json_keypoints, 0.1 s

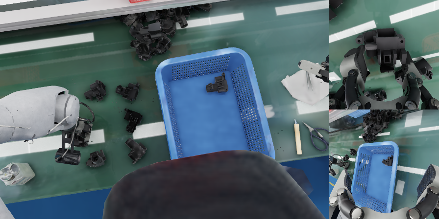R 391 -377 320, 69 49 -53, 19 -83 -52, 121. L 339 285 19, -15 6 -99, 27 96 2, 60. Camera 189 14 1007, 19 -3 -98, -14 -99 0
{"right": {"points": [308.4, -436.2, 384.1, 378.1, -319.0, 356.7, 404.4, -436.0, 283.5]}, "left": {"points": [357.2, 276.8, 137.1, 349.4, 323.3, 19.6, 328.1, 246.0, 17.9]}}

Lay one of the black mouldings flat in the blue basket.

{"right": {"points": [308.5, -436.1, 384.3, 378.1, -318.9, 356.7, 404.4, -436.1, 283.6]}, "left": {"points": [357.3, 275.2, 150.2, 344.0, 301.7, 32.3, 333.7, 264.1, 31.5]}}
